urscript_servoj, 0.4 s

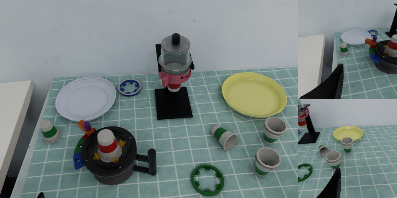R joints 1 0 1 2 22 0, 172 -294 168, 96 9 -28, 7 -100 -6, 100. L joints 0 2 2 -6 20 8, 176 302 178, 96 -6 -27, -8 -100 -5, 100. Camera 17 49 586, 68 4 -73, 1 -100 -4
servoj([0.0136, -0.0043, 0.0160, 0.0265, 0.3756, 0.0078]) # right
rq_move(0) # right
servoj([-0.0005, 0.0367, 0.0419, -0.1086, 0.3563, 0.1310]) # left
rq_move(0) # left

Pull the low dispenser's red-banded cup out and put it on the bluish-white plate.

servoj([0.2379, 0.4070, -0.1451, 0.0383, 0.3662, -0.0743]) # right
rq_move(41) # right
servoj([-0.1296, 0.4554, -0.1219, -0.0960, 0.3177, 0.2347]) # left
rq_move(33) # left
